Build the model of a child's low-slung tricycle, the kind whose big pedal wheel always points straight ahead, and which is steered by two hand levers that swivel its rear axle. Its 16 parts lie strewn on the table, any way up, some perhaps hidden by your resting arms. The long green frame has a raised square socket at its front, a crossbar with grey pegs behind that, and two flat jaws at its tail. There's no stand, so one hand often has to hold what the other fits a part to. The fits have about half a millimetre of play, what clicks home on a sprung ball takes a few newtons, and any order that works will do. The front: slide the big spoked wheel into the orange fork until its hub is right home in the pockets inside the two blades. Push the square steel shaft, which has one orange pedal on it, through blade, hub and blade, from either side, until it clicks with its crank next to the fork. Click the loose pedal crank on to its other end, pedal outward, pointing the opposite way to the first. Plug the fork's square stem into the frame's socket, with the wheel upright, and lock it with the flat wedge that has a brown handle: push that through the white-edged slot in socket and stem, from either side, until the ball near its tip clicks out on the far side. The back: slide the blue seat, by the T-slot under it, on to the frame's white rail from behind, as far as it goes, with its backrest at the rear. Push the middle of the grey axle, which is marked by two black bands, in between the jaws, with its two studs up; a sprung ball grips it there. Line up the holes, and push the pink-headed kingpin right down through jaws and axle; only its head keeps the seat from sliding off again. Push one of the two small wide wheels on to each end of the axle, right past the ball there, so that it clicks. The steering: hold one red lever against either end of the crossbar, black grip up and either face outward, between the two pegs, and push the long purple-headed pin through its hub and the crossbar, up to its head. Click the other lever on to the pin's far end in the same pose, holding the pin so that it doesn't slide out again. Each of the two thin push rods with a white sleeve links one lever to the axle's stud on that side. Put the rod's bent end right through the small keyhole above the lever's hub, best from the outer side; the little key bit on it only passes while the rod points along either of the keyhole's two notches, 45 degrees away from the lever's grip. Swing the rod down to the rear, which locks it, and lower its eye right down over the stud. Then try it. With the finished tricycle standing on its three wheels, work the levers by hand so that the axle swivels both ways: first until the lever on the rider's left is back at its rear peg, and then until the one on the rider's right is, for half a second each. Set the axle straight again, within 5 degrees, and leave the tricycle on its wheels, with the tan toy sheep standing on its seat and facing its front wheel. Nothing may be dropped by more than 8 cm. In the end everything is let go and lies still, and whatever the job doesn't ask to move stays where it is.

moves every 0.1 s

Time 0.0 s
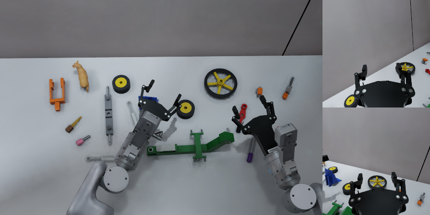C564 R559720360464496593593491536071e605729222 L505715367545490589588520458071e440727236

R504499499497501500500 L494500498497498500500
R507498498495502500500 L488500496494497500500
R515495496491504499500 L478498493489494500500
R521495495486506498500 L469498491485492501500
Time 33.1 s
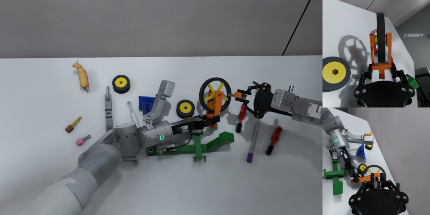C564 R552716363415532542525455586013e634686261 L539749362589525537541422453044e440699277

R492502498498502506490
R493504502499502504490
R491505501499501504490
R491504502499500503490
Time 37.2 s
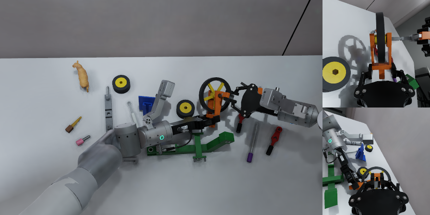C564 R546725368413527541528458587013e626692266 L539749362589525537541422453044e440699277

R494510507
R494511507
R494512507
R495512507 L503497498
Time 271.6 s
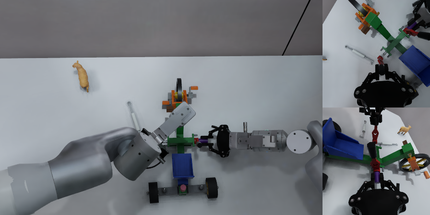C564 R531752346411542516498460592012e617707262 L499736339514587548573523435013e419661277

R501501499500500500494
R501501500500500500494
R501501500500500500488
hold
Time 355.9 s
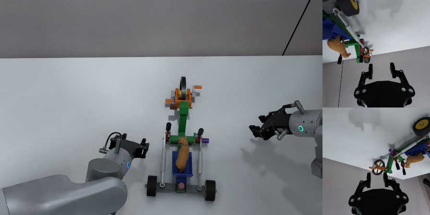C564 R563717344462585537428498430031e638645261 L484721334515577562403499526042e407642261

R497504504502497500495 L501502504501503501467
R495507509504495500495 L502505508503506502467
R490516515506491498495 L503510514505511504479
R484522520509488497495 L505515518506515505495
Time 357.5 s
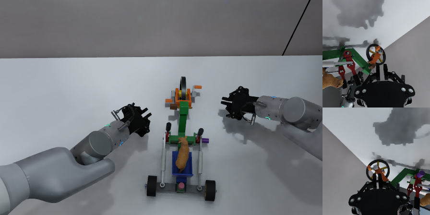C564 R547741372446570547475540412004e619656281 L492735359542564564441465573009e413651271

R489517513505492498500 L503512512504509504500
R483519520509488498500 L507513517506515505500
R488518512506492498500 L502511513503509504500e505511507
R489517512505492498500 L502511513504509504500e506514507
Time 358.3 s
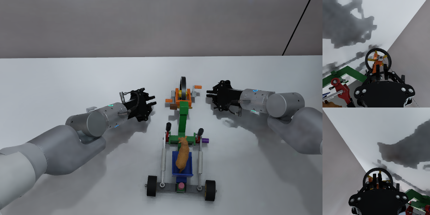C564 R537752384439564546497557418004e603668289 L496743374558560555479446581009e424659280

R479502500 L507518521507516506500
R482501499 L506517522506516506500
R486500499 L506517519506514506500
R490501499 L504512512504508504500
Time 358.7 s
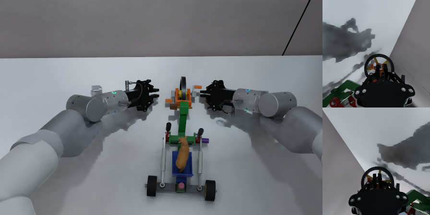C564 R533752384439564546498557418004e600669290 L498747382564560549499438578009e434665286

R492501498 L508510506502506502500
R493500498 L511507505502506502500
R494500498 L509506503501504502500
R494500498 L509504500
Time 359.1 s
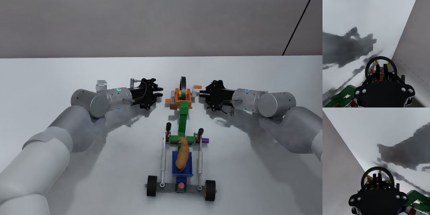C564 R533752384439564546497557418004e600669290 L501750384565560545506436576009e440669288

R494501498 L509502499
R495500498 L510502498
R497500499 L510501498
L507501498
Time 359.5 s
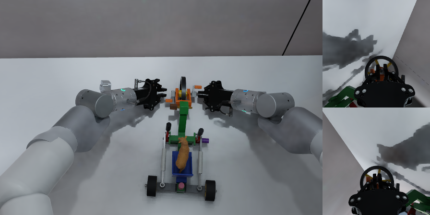C564 R532752384439564546498557418004e600669290 L504751384565561545507436576009e441669289

L507501498
R500501500 L508501499
L507500498
L504500498
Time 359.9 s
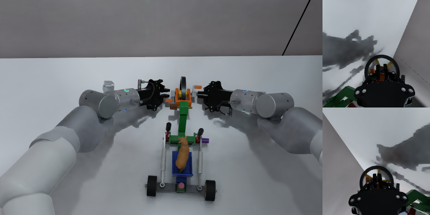C564 R531752384438564546498556418004e600669290 L506751384566561545507436576009e442669289

hold
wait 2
R499500500 L501501500
R498500500 L503501500
R497500500 L504500500
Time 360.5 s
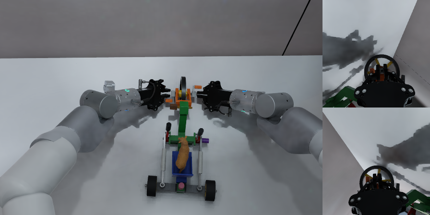C564 R531752384438564546498557418004e599669290 L507751384566561545507436576009e442669289

R497500500 L504500499
R497500500 L503500499
R497499501 L503500499
R497499501 L502500500
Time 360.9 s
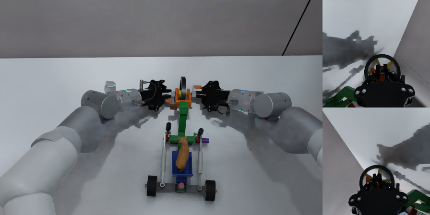C564 R530752384438564546498557418004e599669290 L507751383565561545507436576009e442669289

R497500500 L502500500
R497500499
R497500499
R497500499
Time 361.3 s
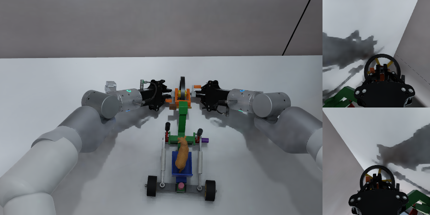C564 R529752384439564546497557418003e598670291 L508751384565561545507436576009e443669289

R497500499
R497500499
R498500499
R498500499
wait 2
L501500500
R498500500 L502500500
R498500500 L502500500
R498500500 L503500499
L503500499
R500500500 L502500499
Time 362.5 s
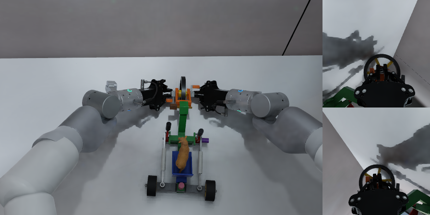C564 R528752384439564546498557418003e598670291 L508751384565561545507436576009e443669289

L502500499
L502500499
L502500499
L502500499
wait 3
L499500499
L496500500
L489499499
L482496498
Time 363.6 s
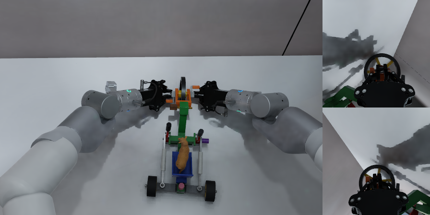C564 R528752384438564546498556417003e598670291 L508750383566560544507436576009e441668289

L475492496
R501500501 L468489497500497500500
L473480493497493499524
R501500500 L480474490494491499524
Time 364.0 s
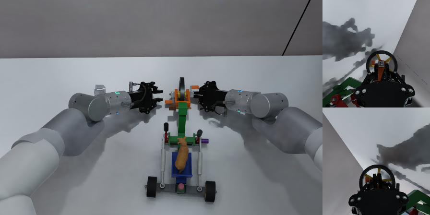C564 R528752384438564546498556418003e598670291 L501747379565561545504438578016e434664286

R503500500 L490468486492489497515
R506500500 L494467484491486496500
R506500500 L496477490495491497500
R514498499 L496480491494491497500
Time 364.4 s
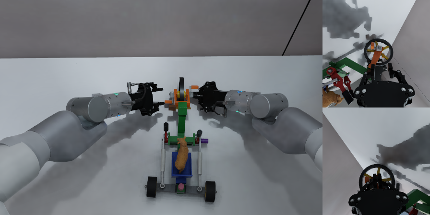C564 R528752383438564545498556417003e599669290 L501736372561564547488449585032e425654281

R522496497 L494480487490486497500
R528493495 L498476482489485496500e481490484
R528490492499502500500 L498477482490485496500e482493485
R521489487494505501528 L498482482490486495500
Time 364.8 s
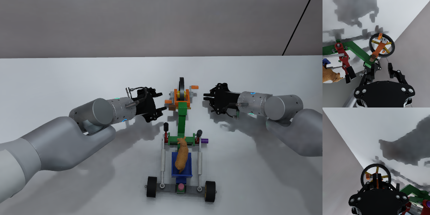C564 R537749380439565545496555416008e606665288 L502728363555569547468465588032e419650276

R514489483490507502528 L498485482489486496500
R506489478487508504519 L497488483489485496500
R504490478485510505505 L498489483490485496500
R502490478484510505500 L498494482489485496500
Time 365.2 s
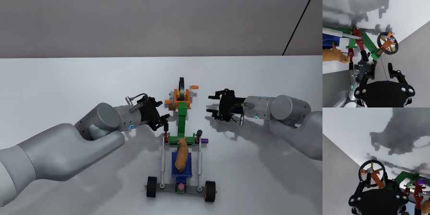C564 R538746371440570539482536408031e613660285 L503724355550573546448482584032e416648273

R502490478484509505500 L499496481489486496500
R503490480485509505500 L498501482489486496500
R504491482485510505500 L498504482490486496500
R503492484485510505500 L497506487492489497500
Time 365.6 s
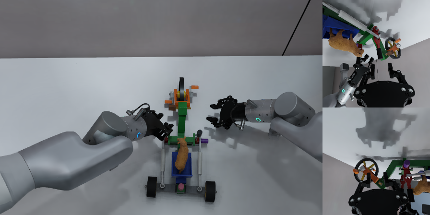C564 R538742362440574531467512406031e617657283 L504725347546577544433498574032e415649272

R503492485484510504500 L496506491494492498500
R503493485484510504500 L494504498497495499500
R503492486485510505500 L495502500
R503493486485510505500 L494501502
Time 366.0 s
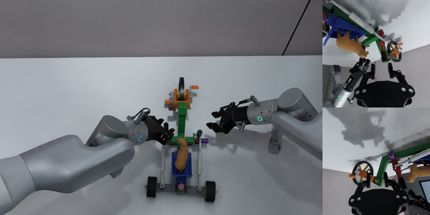C564 R538740356439576521454487412031e619656282 L505726344545578543430502571032e414650271

R503493487485510505500 L494501503
R503493488484510505500 L494501503
R504494490484510504500 L494501503
R504494491485511504500 L496501502
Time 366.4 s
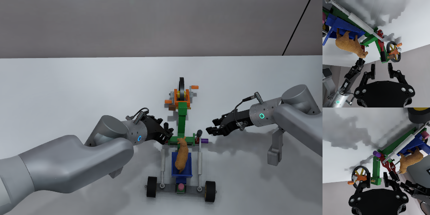C564 R537737350436576512444464425031e620656281 L504726345545578543429502570032e414650271

R504495491485511505500 L497501501
R504496490484511505500 L498501501
R505497492484511504500
R505497493485510504500
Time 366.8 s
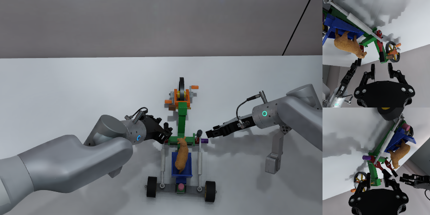C564 R537735345432573504438444445031e621658280 L503726345545578543429502570032e414650271

R505497494485510504500
R505497494484511504500
R505497494484511505500
R506498494485511505500
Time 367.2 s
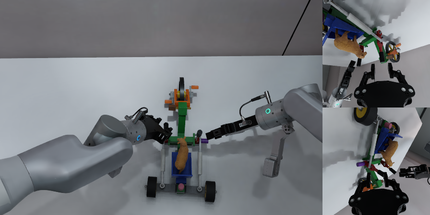C564 R536733342426568497436429469031e621659280 L503726345545578543429502570032e414650271

R506499495485511504500
R506499495484510504500
R506500496484510504500
R505501497484510503500e498494502
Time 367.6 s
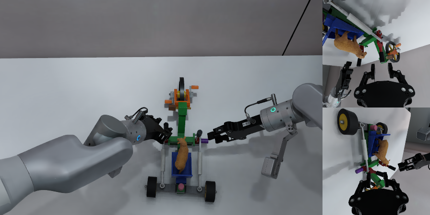C564 R537731339421561493439421497031e622659280 L503726345545578543429502570032e414650271

R504500496484510503500e497492502
R503500496485510503500
R503500496485510503500
R503501496484509503500 L500500499
